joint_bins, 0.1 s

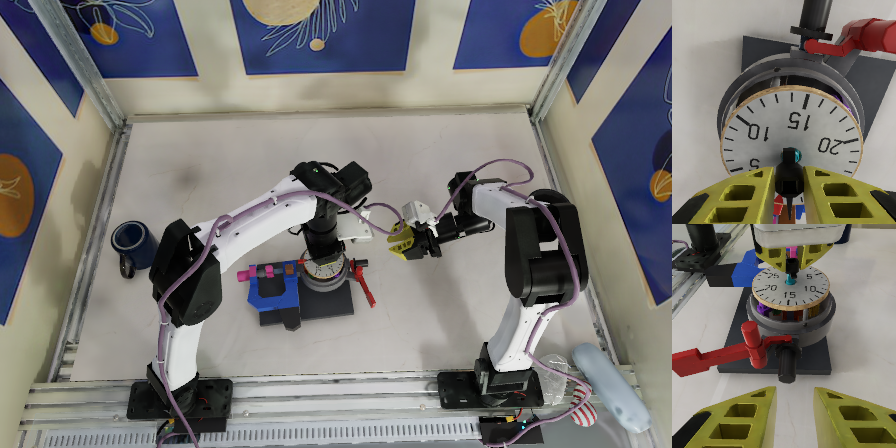R joints 4 104 61 -54 -69 -98, 274 -128 124, -12 93 -35, 99 13 -1, 17. L joints -49 114 102 -76 -1 25, 256 17 128, 2 1 -100, -96 -28 -2, 13. Camera -175 -7 977, 51 0 -86, -3 -100 -1

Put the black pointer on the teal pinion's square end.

128 128 128 128 128 128 46 128 128 127 129 128 128 0
